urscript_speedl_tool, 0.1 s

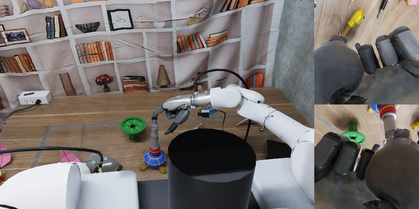R 18 647 726, -40 86 -32, 68 5 -73, 44, tips -35 -146 229, -32 -197 229, -7 -148 128, 12 -151 122, 32 -151 116. L -150 742 551, -5 100 9, 11 -8 99, 24, tips -40 151 230, -41 184 230, -12 147 136, 10 150 133, 29 151 125. Camera 813, 0 59 81, 100 0 0

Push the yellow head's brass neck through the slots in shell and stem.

speedl(in_tool([0.000, 0.000, 0.000, 0.00, 0.00, 0.00]), a=5) # right
rq_move(131) # right
set_thumb([0.000, 0.000, 0.000]) # right
set_index([0.000, 0.000, 0.000]) # right
set_middle([0.000, 0.000, 0.000]) # right
set_ring([0.000, 0.000, 0.000]) # right
set_little([0.000, 0.000, 0.000]) # right
speedl(in_tool([-0.017, -0.002, 0.007, 0.03, -0.05, -0.01]), a=5) # left
rq_move(190) # left
set_thumb([0.000, 0.000, 0.000]) # left
set_index([0.000, 0.000, 0.000]) # left
set_middle([0.000, 0.000, 0.000]) # left
set_ring([0.000, 0.000, 0.000]) # left
set_little([0.000, 0.000, 0.000]) # left
